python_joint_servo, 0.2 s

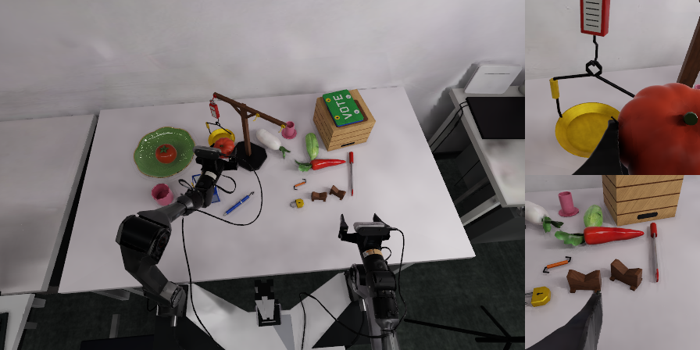R joints -6 0 0 4 25 -2, 171 -308 132, 93 -5 -36, -7 -100 -3, 99. L joints -24 98 -46 -11 -36 4, 448 112 177, 92 -32 -23, -31 -95 6, 72. Camera -148 1 1034, 49 -1 -87, -7 -100 -3
right.servo_j([-0.097, 0.000, 0.007, 0.073, 0.434, -0.042])
right.gripper.move(0.099)
left.servo_j([-0.412, 1.719, -0.810, -0.190, -0.633, 0.067])
left.gripper.move(0.072)

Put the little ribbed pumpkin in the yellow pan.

left.servo_j([-0.250, 1.780, -0.875, 0.243, -0.654, -0.185])
left.gripper.move(0.065)
